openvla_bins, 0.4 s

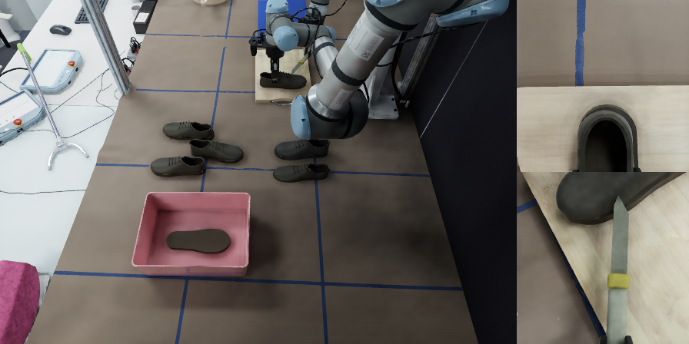R 220 -527 1558, -12 74 67, -87 -41 29, 18. L 66 -397 1462, 1 57 82, 0 -82 57, 48. Camera 1031, -1 -57 -82

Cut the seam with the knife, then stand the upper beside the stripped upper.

144 133 124 128 128 128 1 128 128 128 128 128 128 23
